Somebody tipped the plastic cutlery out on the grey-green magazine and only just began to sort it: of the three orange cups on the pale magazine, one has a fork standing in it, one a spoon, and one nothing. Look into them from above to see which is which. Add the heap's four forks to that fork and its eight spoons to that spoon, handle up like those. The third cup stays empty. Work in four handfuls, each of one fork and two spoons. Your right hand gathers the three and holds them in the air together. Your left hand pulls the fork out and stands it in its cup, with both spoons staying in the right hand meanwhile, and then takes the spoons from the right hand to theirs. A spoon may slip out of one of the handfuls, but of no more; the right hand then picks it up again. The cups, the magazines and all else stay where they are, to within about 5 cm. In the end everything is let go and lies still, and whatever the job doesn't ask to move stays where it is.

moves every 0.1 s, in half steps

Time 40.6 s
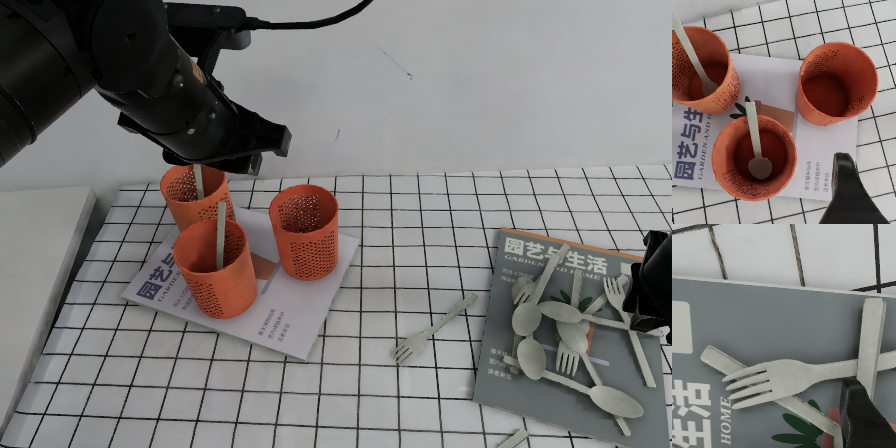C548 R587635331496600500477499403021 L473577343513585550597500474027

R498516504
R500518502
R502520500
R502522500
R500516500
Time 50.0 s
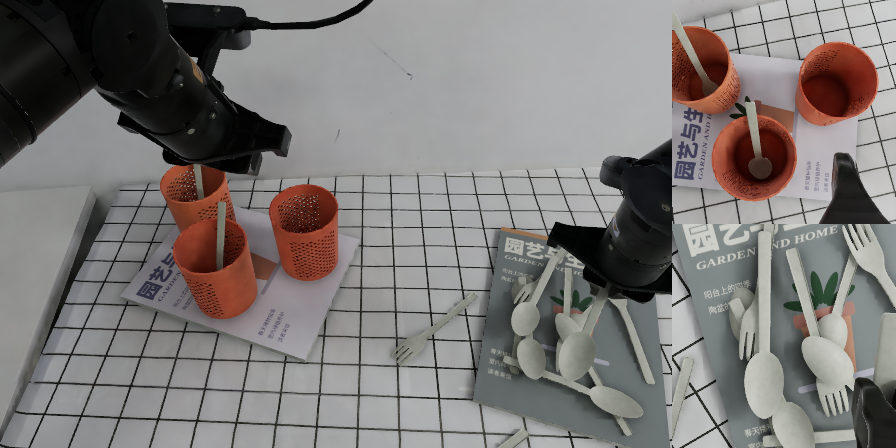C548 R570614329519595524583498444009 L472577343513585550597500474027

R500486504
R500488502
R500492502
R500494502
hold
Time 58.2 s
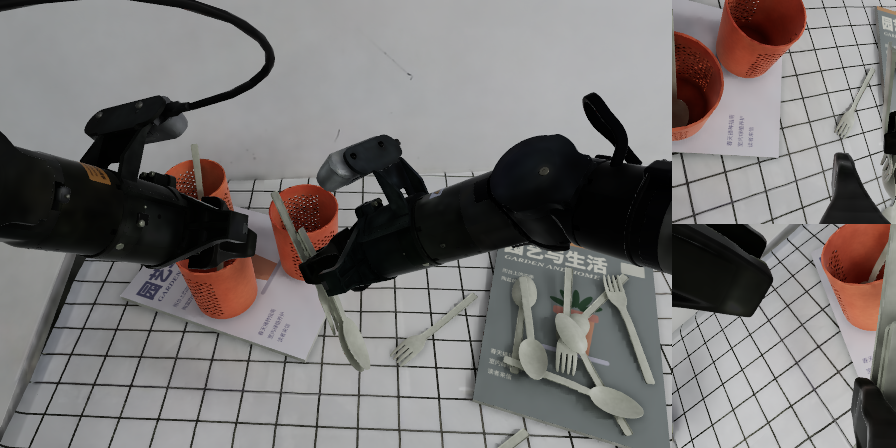C548 R487594323422559522549534580009 L473583320548574547588462471027

R434500502541482514492 L497504450513484455500
R470504504522494507492 L497496482509490476500
R492502506 L498490502507496490500
R498504506 L496492504504498496500
R498504504 L496496502
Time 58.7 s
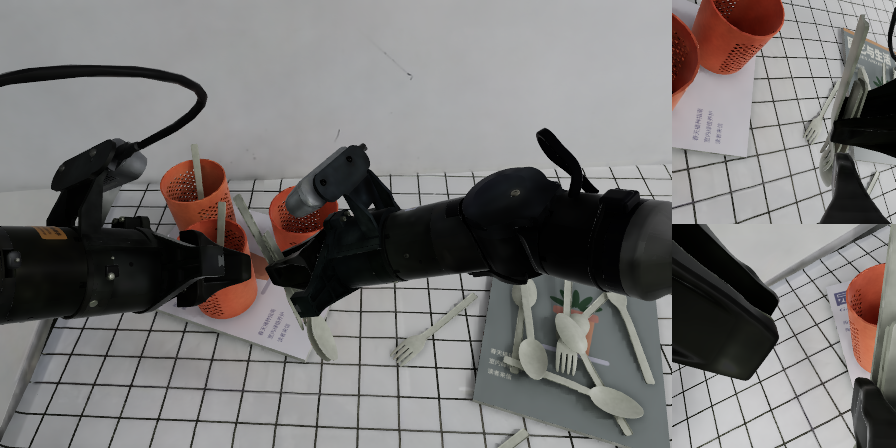C548 R481594323418551526543524587009 L473583316556565552583451473027

R498504504
R498504504
R500504502
hold
hold
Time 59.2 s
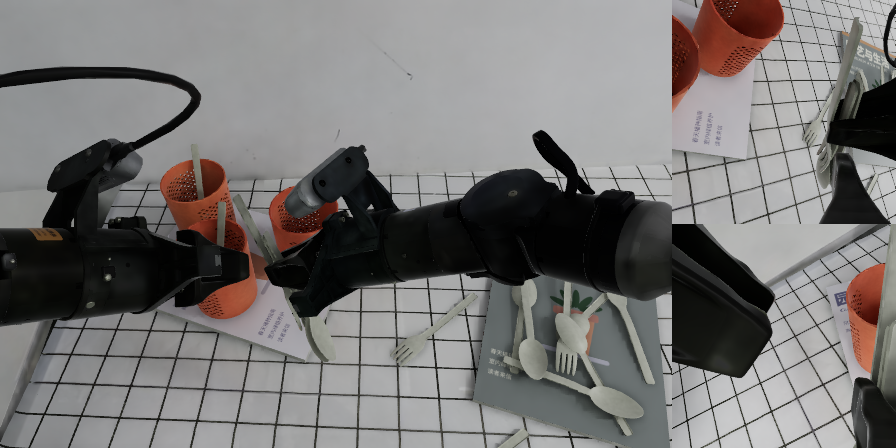C548 R481595323418551526543525587009 L473583316556564553582450473027

hold
hold
L500492542498498498500
L497486584498498494500
L499484590
L502492570
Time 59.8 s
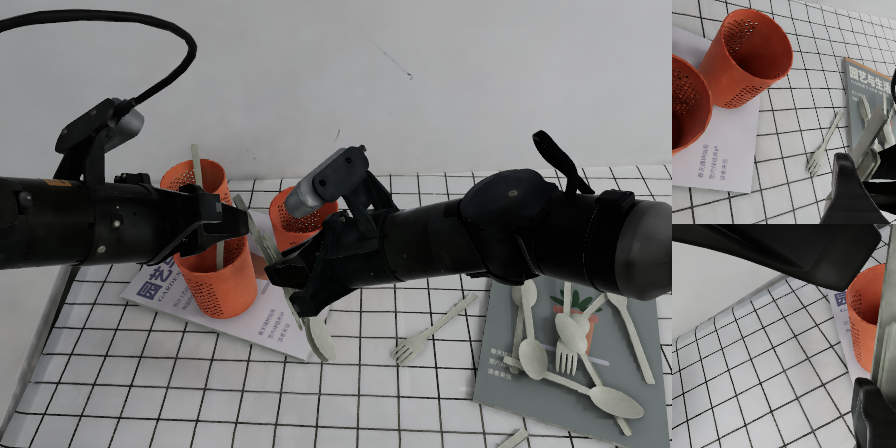C548 R481595323418551526543525587009 L472581328556562555582448475027

L510500543
L512504527
L513506517
L511506513
L509504511
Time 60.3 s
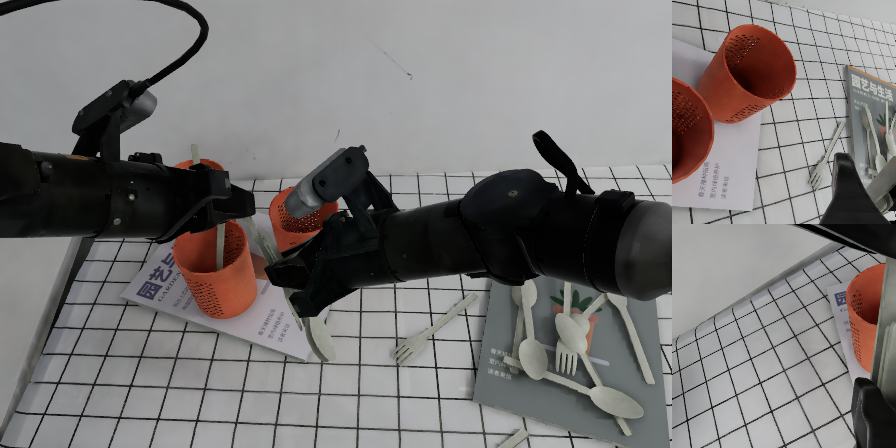C548 R481595323418551526543525587009 L473582333556563554582448475027

L508502506
L508500504498502500473
L508498504498502500473
L506498504498502500488
L502502504
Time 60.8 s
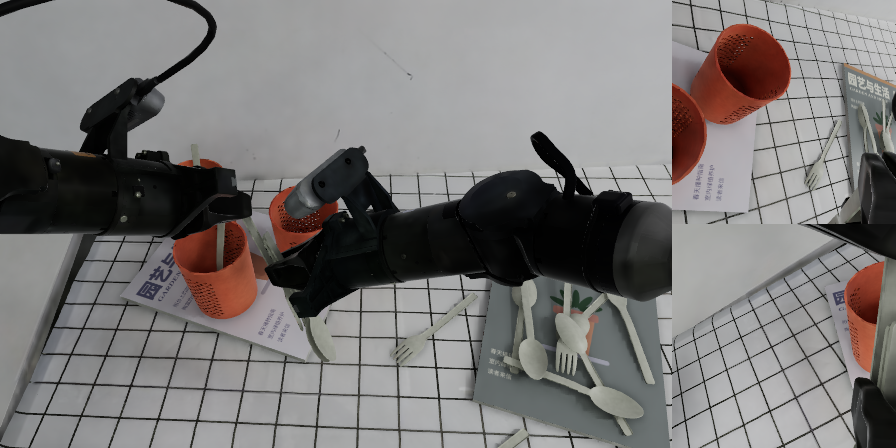C548 R481595324418552526544525587009 L474582333557563553581448474001

hold
hold
hold
hold
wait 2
L498500500504500506499
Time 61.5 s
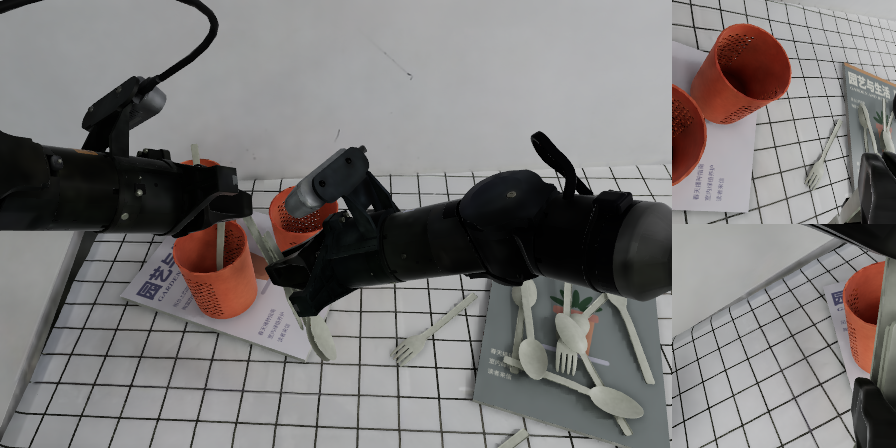C548 R481595324419552527544524587009 L474582333557563552581448474001

L498500500507502512499
L496498502511504519499
L494498504513506523499
L488498505515506525499
L484500507515506525499
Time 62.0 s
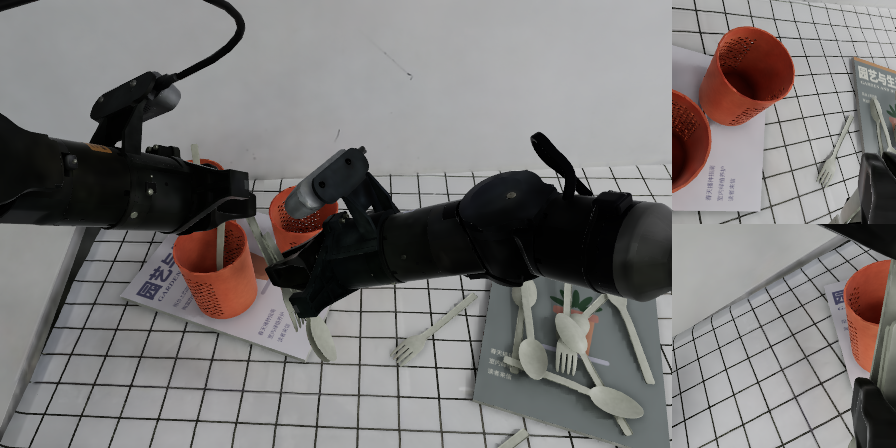C548 R481595324419552526544525587009 L475581333553566553585456470001

L469504514511504517499
L457506520507502510499
L454456535513492519500
L470404538515484525500
L473390553514480527500
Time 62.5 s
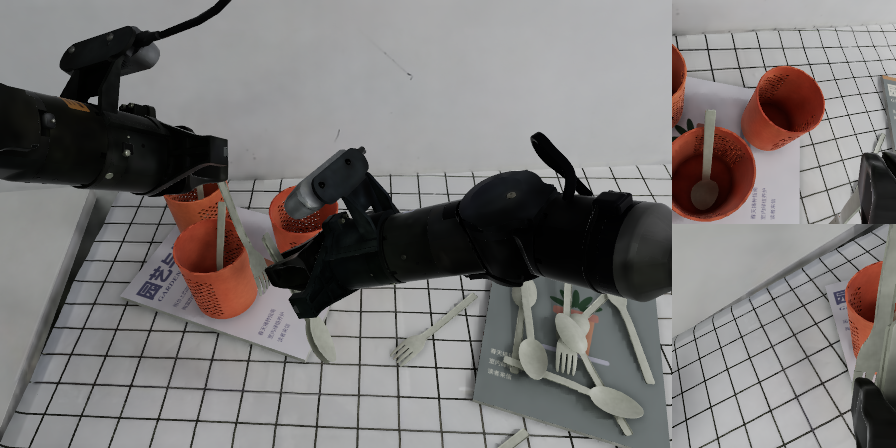C548 R481595323418552526543525587009 L468572340542567561591470471001

L464408566512478529500
L453454587509482525499
L446484603507484522499
L442500611507488520499
L435502616507488520499
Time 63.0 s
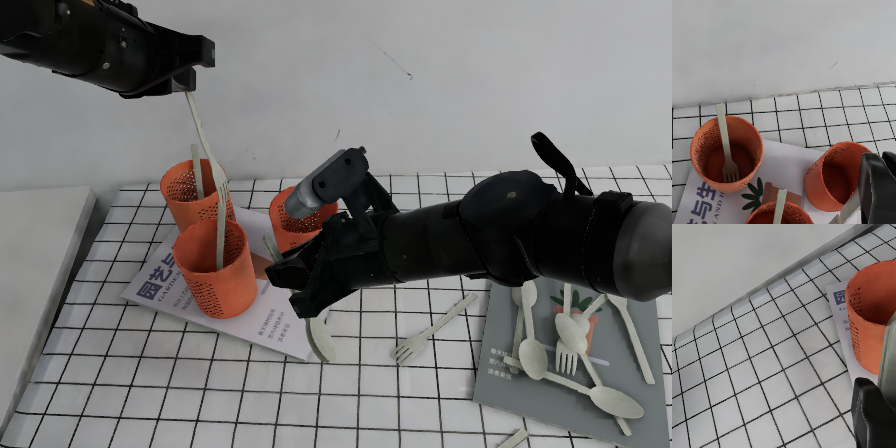C548 R481595323418552526543525587009 L459563361523568570597486481001

L433500618509488521499
L435498618509488521499
L444508605505490518499
L451520589501492516499
L464538568495498510499
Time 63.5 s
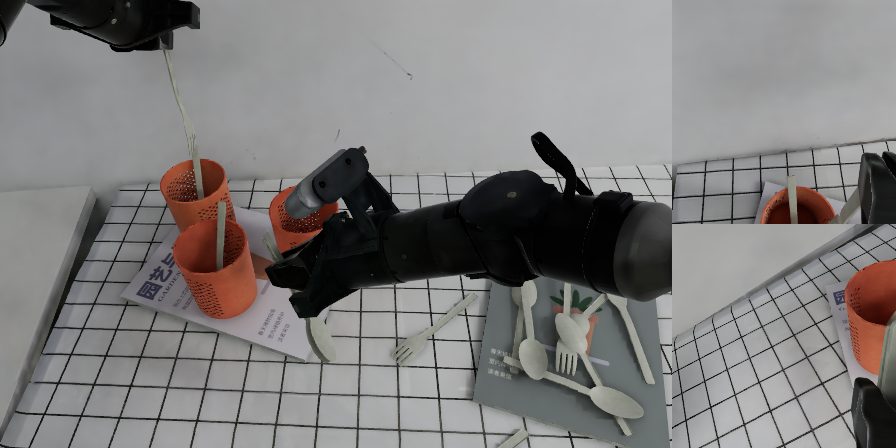C548 R481595323418552526543525587009 L447566385510567574599498489001

L471550554492500508499
L480562529490502505499
L491568510488502501499
L498580494494502500499
L499590488
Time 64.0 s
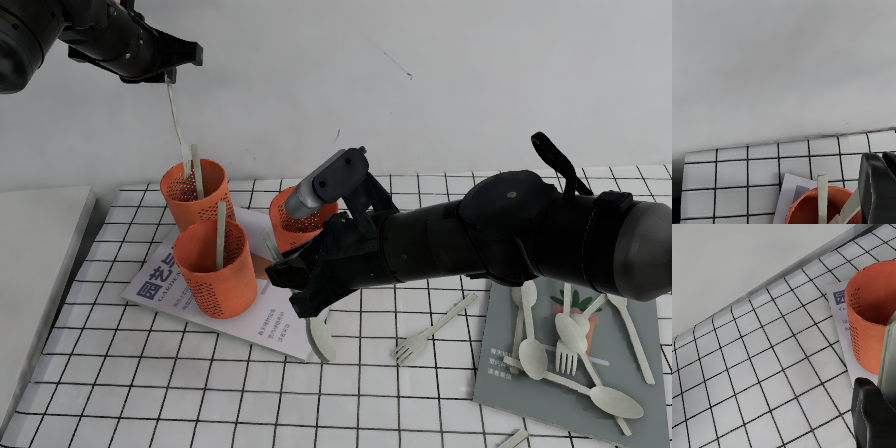C548 R481595323418552526543525587009 L443582389507573567599500490001

L497592486
L495580484506502500499
L495560486508502500499
L495550488508502498499
L496532492508500498499
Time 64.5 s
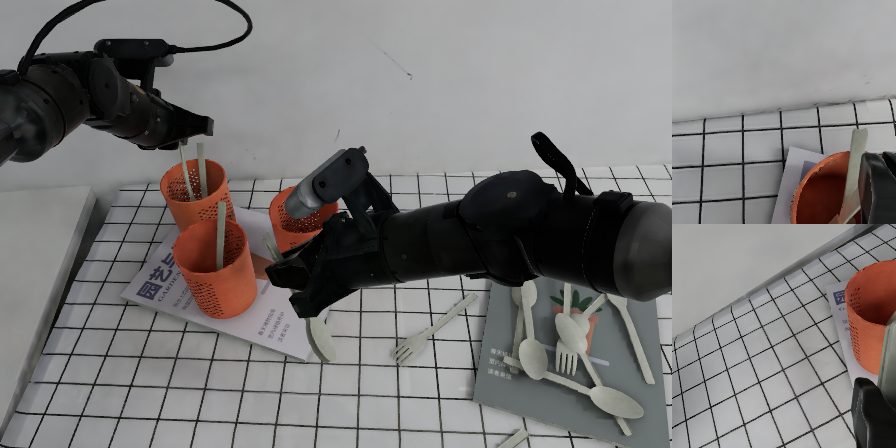C548 R481595323418552526543525587009 L442602385507574566599500489001

L496520494508500498500
L498502496508500498499
L500490498506500498499
L500484500506500500500
L500482500
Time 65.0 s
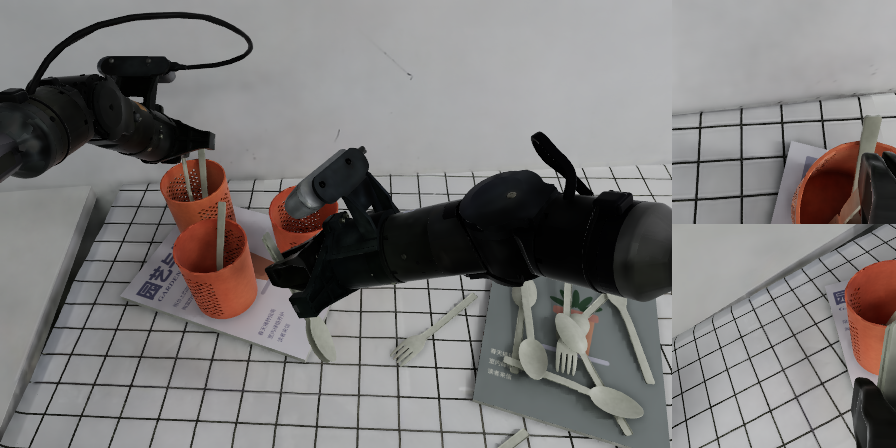C548 R481595323418552526543525587009 L442605384508574567599500489001

L500482500
L500482500
L500488500
L500494498
hold
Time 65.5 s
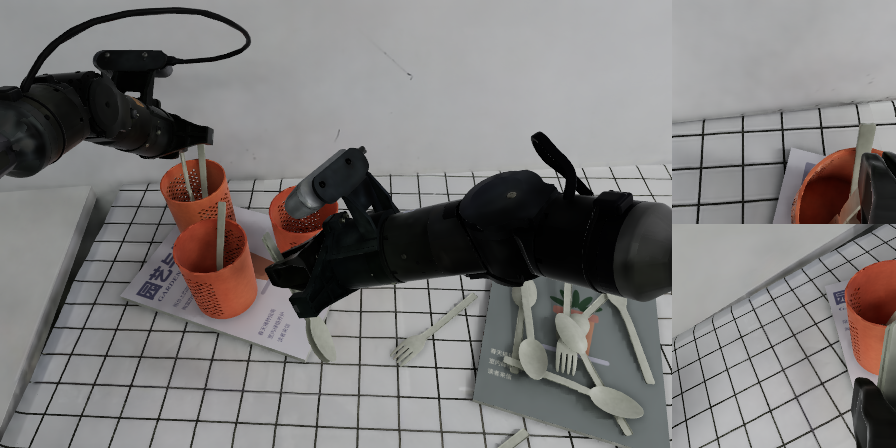C548 R481595323418552526543525587009 L442603384508572569599500489001

hold
hold
hold
L500500500500500500527
L500500500500500500526
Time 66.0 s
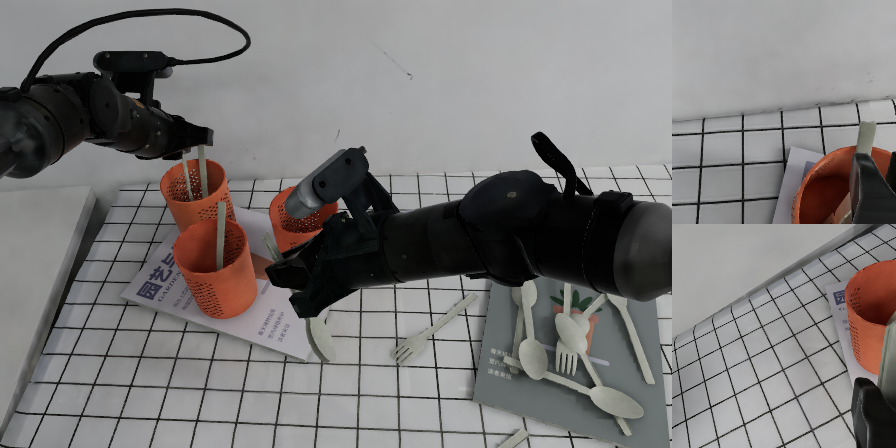C548 R481595323418552526543525587009 L442603384508572569599500489017

L500500500500500500517
hold
hold
hold
hold
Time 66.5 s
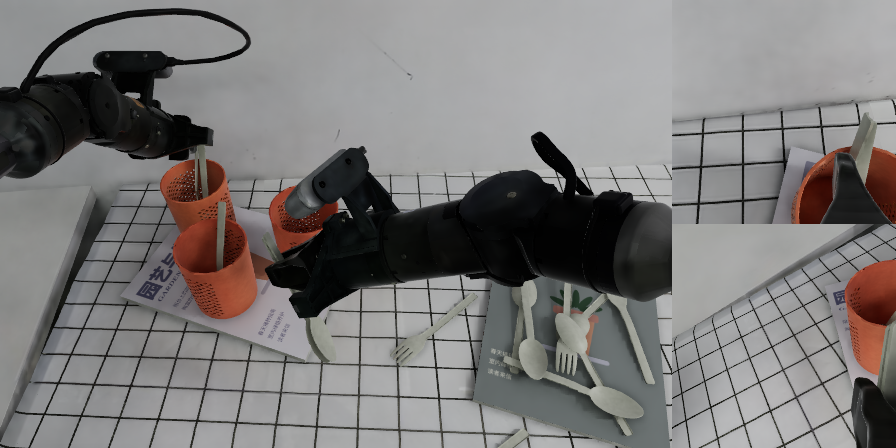C548 R481595323418552526543525587009 L442603384508572569599500489026

L500464496
L500428492
L514412473498504496500
L529412456498504492500
L554442425495508484500
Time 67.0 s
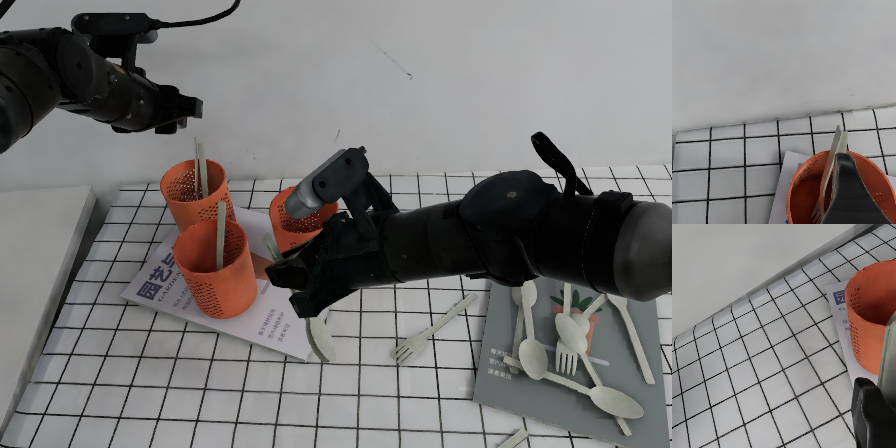C548 R481595323418552526543525587009 L443589380509571570599499487026

L580466402493512476500
L593486383490514471500
L593496375488514471500
L585500373490514471500
L578502370490512471500
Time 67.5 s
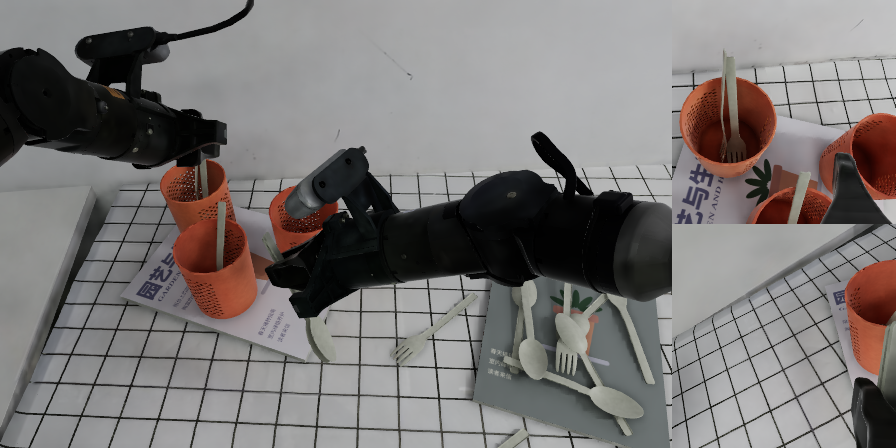C548 R481595323418552526543525587009 L460584356528570565596481480026

L570508368490512471500
L566510368490512469500
L558516365490512469500
L554522365490510469500
L546528364490510471500
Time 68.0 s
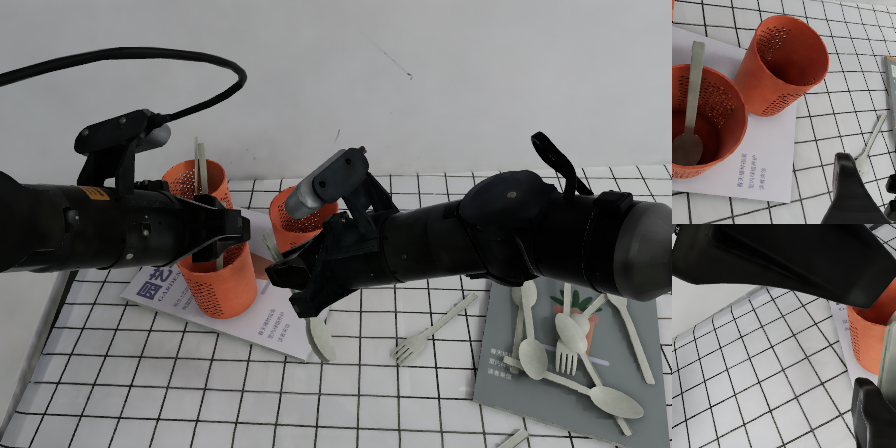C548 R481595323418552526543525587009 L471587327546567558588461475026

L540534366488510471500
L525524411491506479500
L514512459495504488500
L509500490498500494500
L506498498
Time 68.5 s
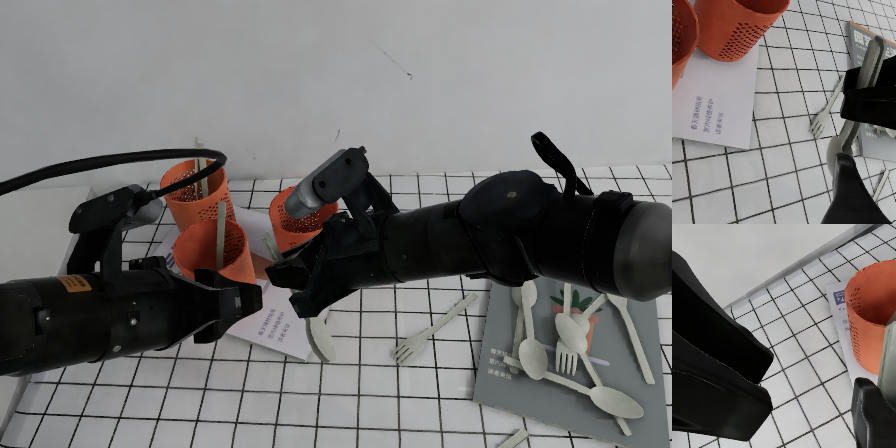C548 R481595323418552526543525587009 L475590313555563554583451473026

L504500500
L504502498
L504502498
L502504498
L502502500
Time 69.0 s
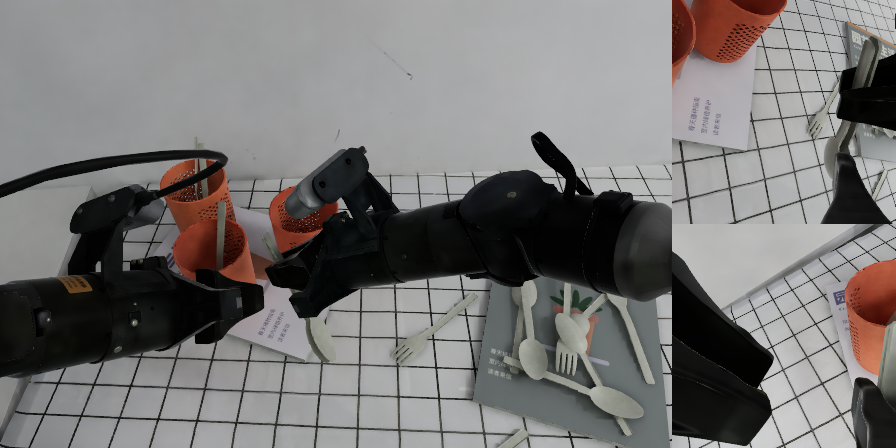C548 R481595323418552526543525587009 L475590312555563554583451473026

hold
hold
hold
L508494537498500498500
L514488573
L516486579
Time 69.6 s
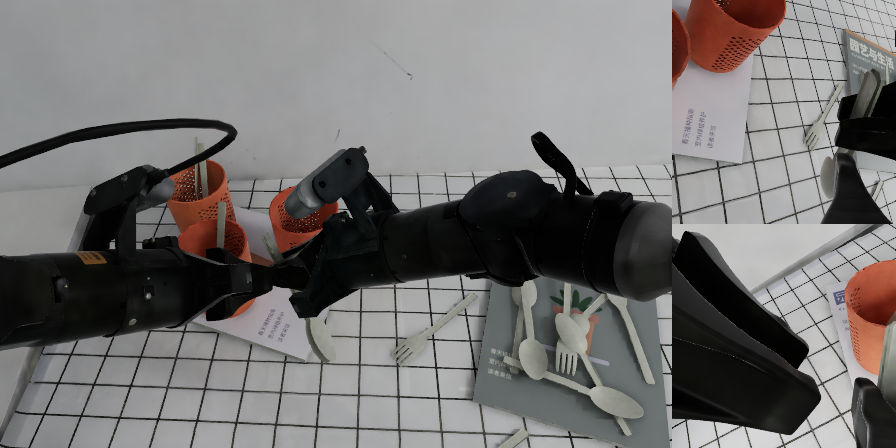C548 R481595323418552526543525587009 L477590319556563553582449475026

L512490565
L510494543
L508498531
L507498522
L505498518
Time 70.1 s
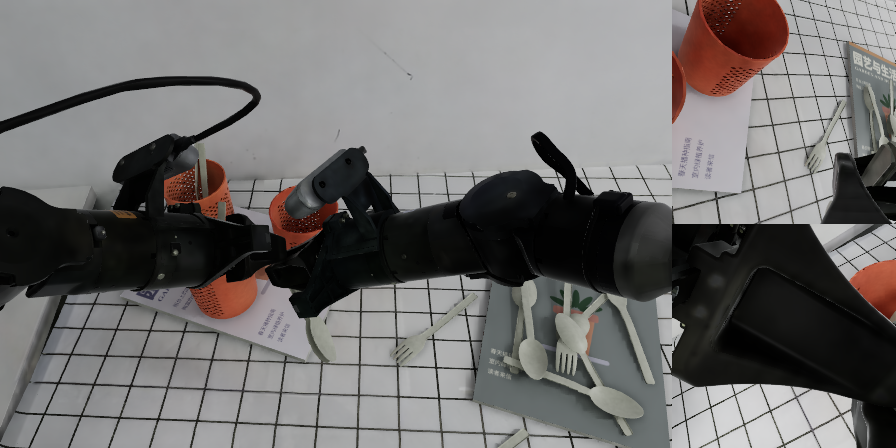C548 R481595323418552526543525587009 L479590326556564553582449475026

L503496514
L501496510
L500494506502500500473
L500494506502500500473
L498496506502500500488
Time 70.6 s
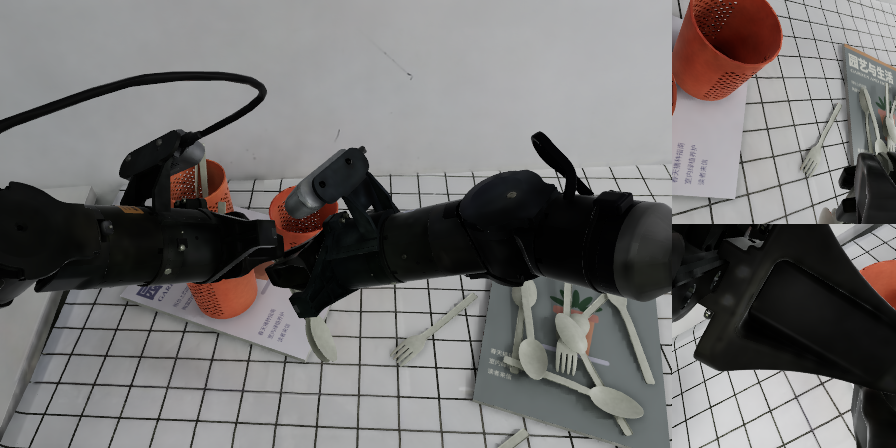C548 R481595323418552526543525587009 L481590327557563552581448474005

L494500506
L494500506
L494500506
L494500504
L496500504
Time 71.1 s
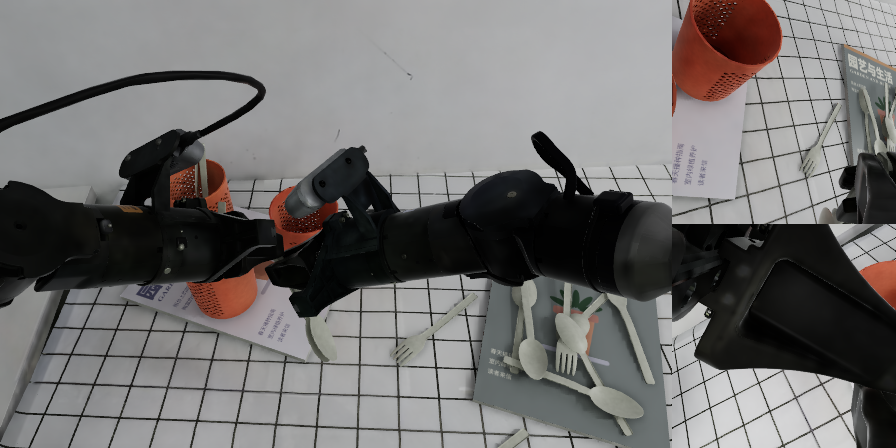C548 R481595324418551526544525587009 L481589327557563552581448474004

L496500504
L496500504
L496500504
L496500504
L496500502
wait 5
R500502500500500500519
R500500500500500500519
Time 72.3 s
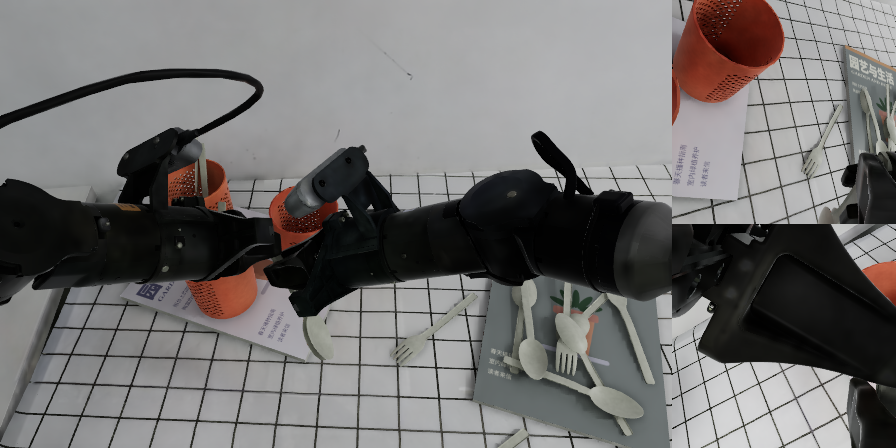C548 R481595324418551526543525587020 L479589328556563554582449474003

R500500500500500500513
L515500489496504496498
L519502487494504496498
L517502487494504496498
R520490493 L498508496494504496498
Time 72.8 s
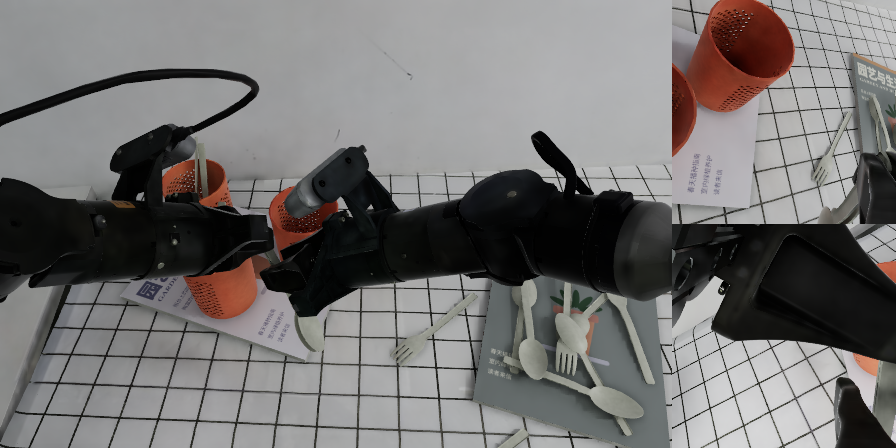C548 R481595324418551527543524587026 L479589329555563555583450474003

R543480486 L476512505494502498498
R579502488485510489500 L467470524500500508498
R607530492467520478500 L466426538505500520498
R624558499458530468500 L465394550508496527498
R634570502454538463500 L459388554510494533498
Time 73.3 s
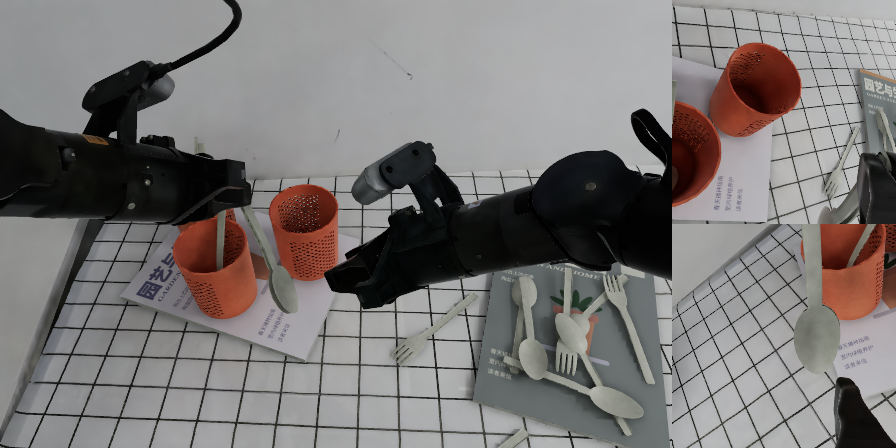C548 R500597323428564527556531577026 L473577336549566557587459472002

R638572504458544464500 L457414560508492535498
R640568504460548464500 L454436563510492539498
R642560504466552464500 L454464571510494543498
R644554504470556464500 L454482577511494545498
R648546502476558463500 L454498575512494541498
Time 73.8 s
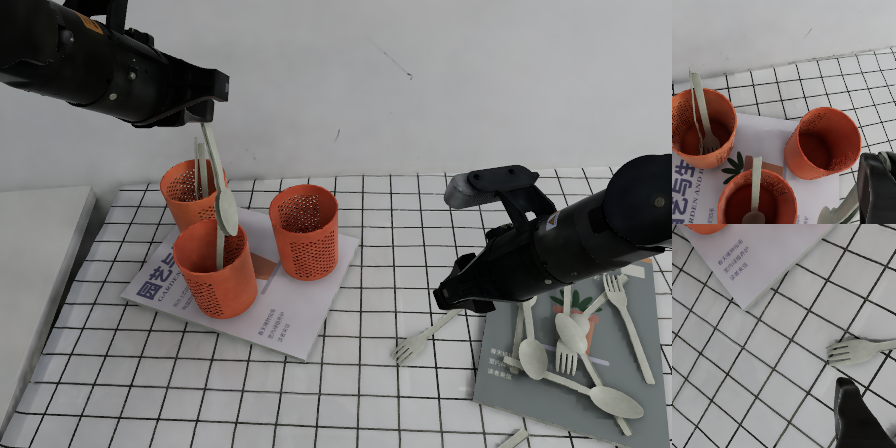C548 R528608323457585528585529543026 L464566351528571564595487473002

R650542503478562463500 L456508570512494537498
R652532501484564465500 L461520556507496522498
R654526499488566465500 L463526548505498512498
R654516497494566466496 L476514531506498504498
R655510495498568464500 L485502519506498502498
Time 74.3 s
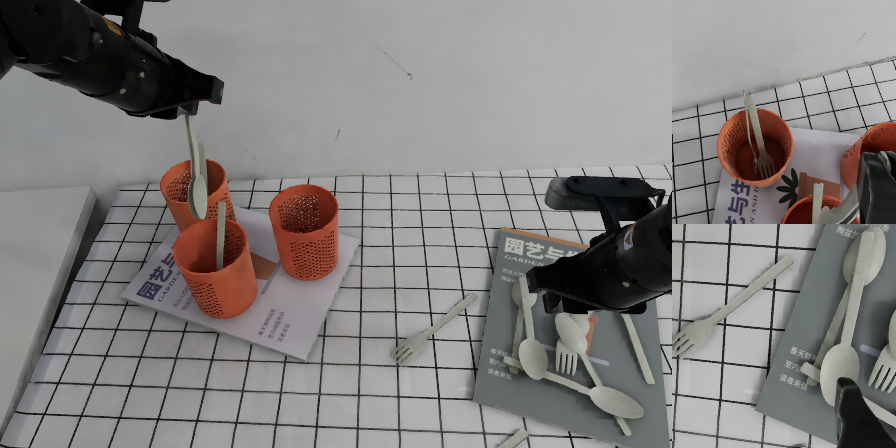C548 R559613324493595532600508499024 L458571361518573566597500474002

R604506496499546476500 L494496508
R556504497501524486500 L496496506
R520502499500508494500 L498496504
R508502498 L498496504
R506504498 L498498504
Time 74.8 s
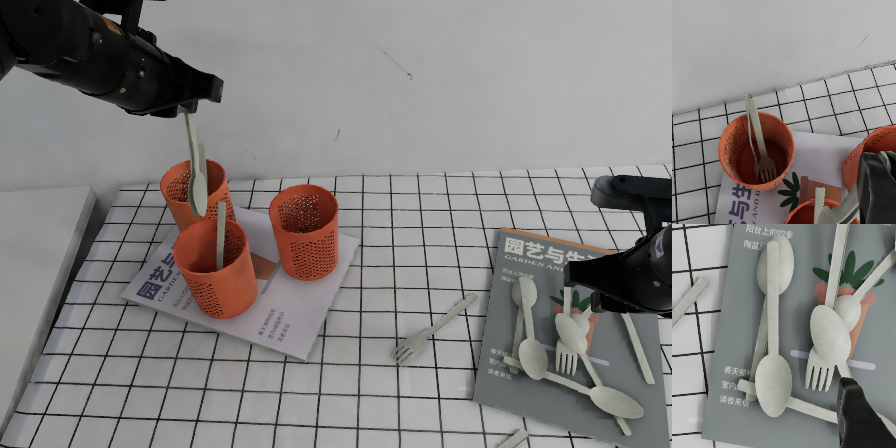C548 R569613323505595532599500484023 L458571361518572567597500474002

R504504498 L498498502
R502502498
hold
hold
hold
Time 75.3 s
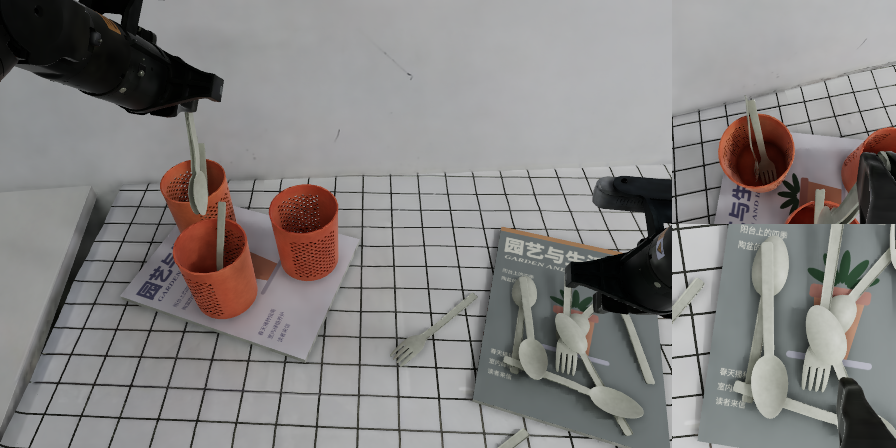C548 R569613323506594532599499483023 L458571361518572568597500475002

hold
R476532533480498505500 L496524496
R450564565459498508500 L494550492
R431584592447496511500 L491576485
R424588600443498513500 L489584483
R448572565461498510500 L489584483
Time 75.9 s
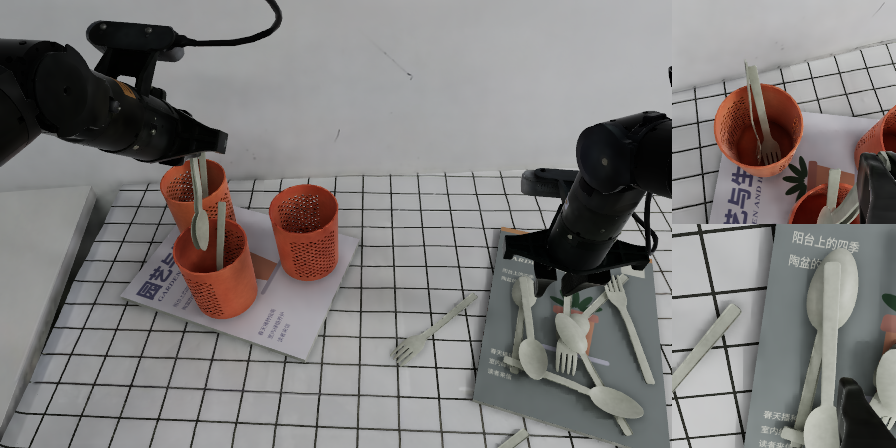C548 R560626336503600507599498484023 L456584359516573566597501475002

R474554529480500507500 L491580485
R492536506492500506500 L493568488504500496498
R496526506 L495558490504500496498
R496518508 L496540494504500496498
R496514506 L496526496
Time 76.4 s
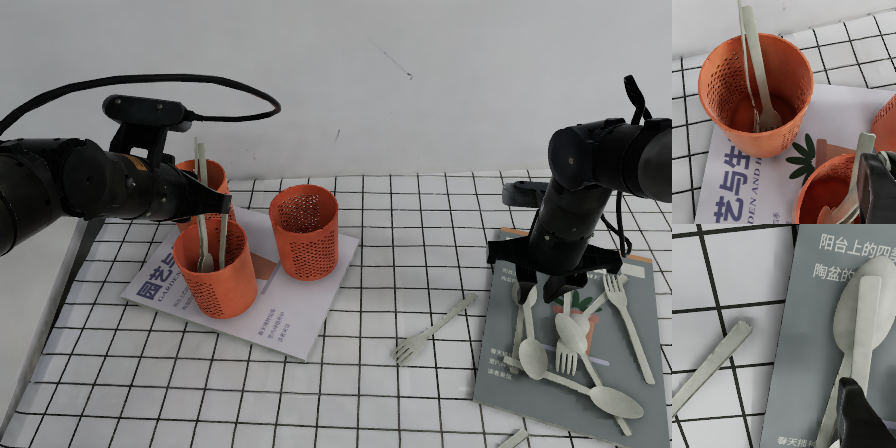C548 R558633339501600497599498485023 L454601355517573566597501474002

R496512506 L498510498
R498510506
R498508506
R498508504 L500496500
R498508506
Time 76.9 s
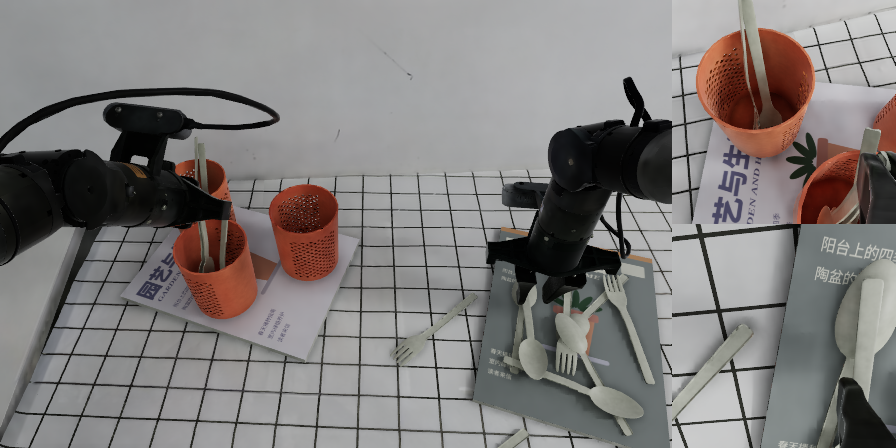C548 R558634339500600497599499485023 L454602355518572567597501474002

R498506504
R498504502
hold
hold
hold
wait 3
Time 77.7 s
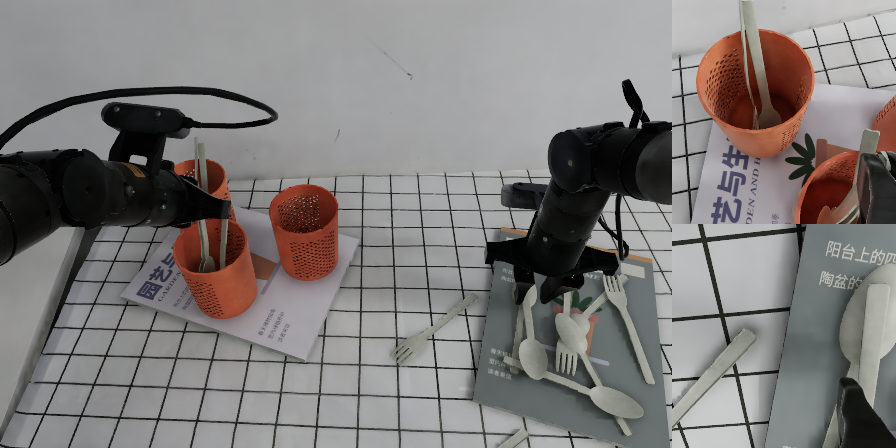C548 R557635339500600497599500484023 L454602355518572567597500474002

R498506500500500500494 L500500500500500500525
R498512500498500500494 L500500500500500500525
R498514500 L500466496500500500516
R498514500 L498430492
R498516502 L513408487496502500500
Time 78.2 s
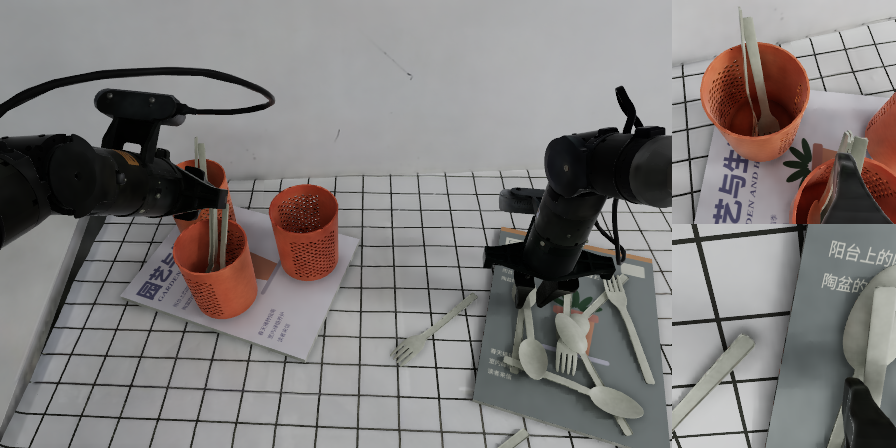C548 R557637339500600496599500484018 L455595355519571568597500474026

R500520502 L527404484492504502500
R500518500 L558416473480506505500
R500514500 L586424461470508506500
R500508500 L591428445463500510500
R498506500 L584432435461494516500
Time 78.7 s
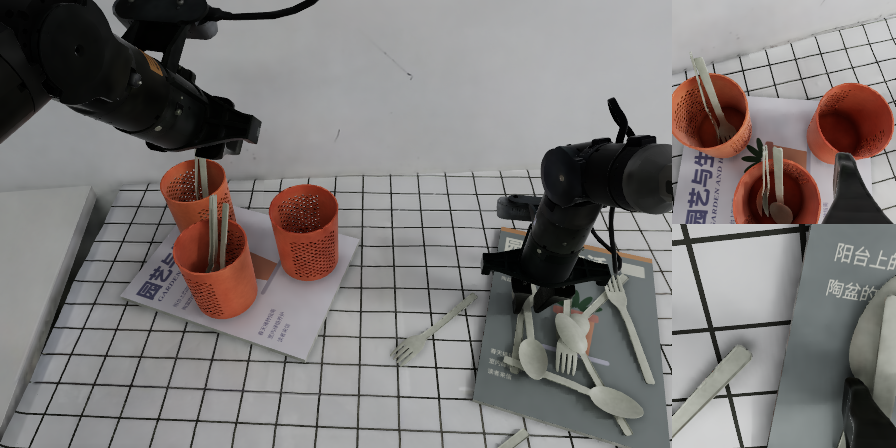C548 R557640339500600496599500485018 L469574349520579558595498470026

R500504500500500500483 L549462451471490512500
R500502500500500500483 L518490473481492511500
R500504500500500498493 L499508490488494507500
R500504500500500498493 L496512498490496507500
R500504500500500500493 L496508502492496506500
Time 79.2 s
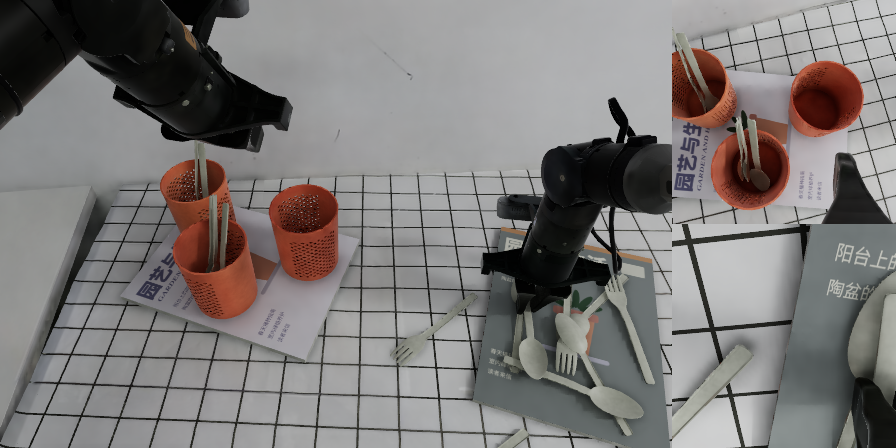C548 R557640339499600496599500484009 L474571345516584552596499473026

R502466498500496500493 L498506502494498506500
R508430496500492502493 L500502500496498504500
R529416482505458512493
R552410469509428521493
R561422455517406525493
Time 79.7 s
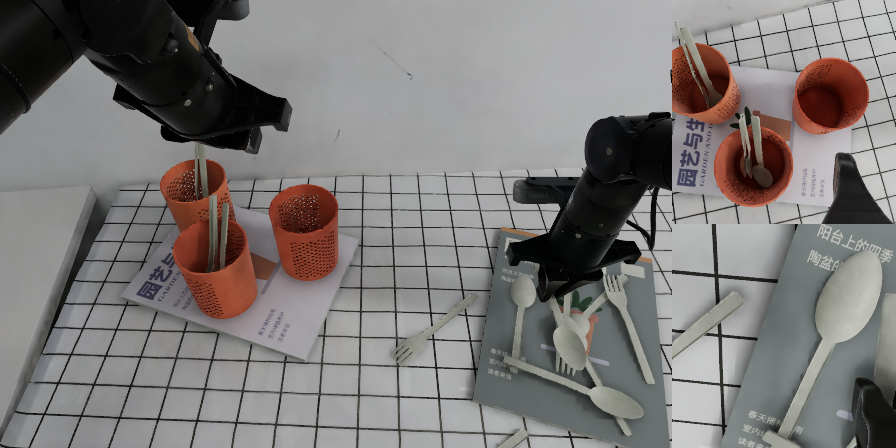C548 R563629337493600500599507509009 L473571345514584552596500474026

R561434443519396523493
R551440441527394522493
R545440440535394520493
R537442442543396516493
R533444442549396511493
